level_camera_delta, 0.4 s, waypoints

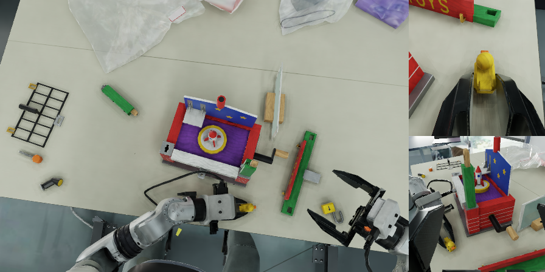R 217 644 55, -80 13 58, 59 1 81, 82. L 86 822 38, 89 45 6, 6 0 -100, 17. Camera 837, 0 97 24, 100 0 0

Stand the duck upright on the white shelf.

R500500500500500500501 L500473500499500499483
